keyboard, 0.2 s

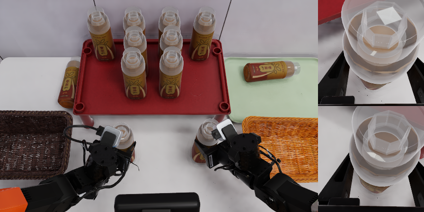R 140 742 286, -45 54 71, 86 5 50, 63. L -94 746 279, 32 54 78, 92 2 -39, 63. Camera 862, 1 89 46, 100 -1 0

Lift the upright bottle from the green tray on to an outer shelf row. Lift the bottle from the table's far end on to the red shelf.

R> a7 r52 w7 k2 q1 j5 x13 L> a5 r56 w7 e1 l5 x13
